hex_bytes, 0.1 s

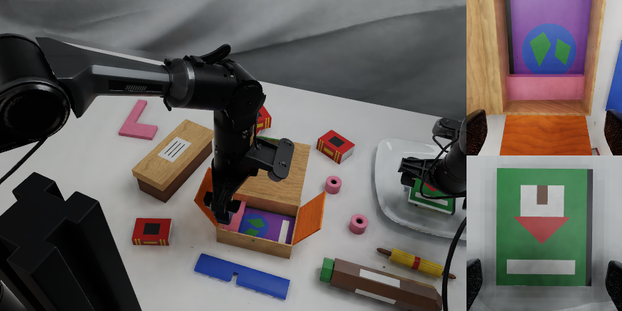R 374 567 458, 13 94 30, 92 0 -40, 95. L -2 533 424, -2 100 0, -26 -1 -97, 90. Camera 616, 0 72 70, 100 0 0

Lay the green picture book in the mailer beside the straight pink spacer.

7FE7FD82480080080009F800800800800800800178
